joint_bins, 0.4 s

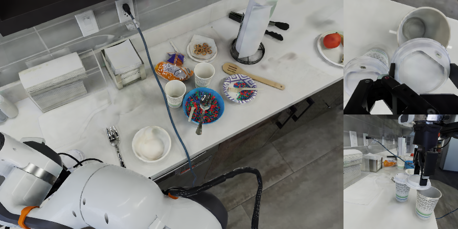R joints 5 23 52 -109 -22 121 24, 368 485 155, -3 -2 -100, -67 74 0, 78. Camera 169 91 1052, 45 0 -89, -1 -100 0

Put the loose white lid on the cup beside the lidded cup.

128 128 128 128 128 128 126 114
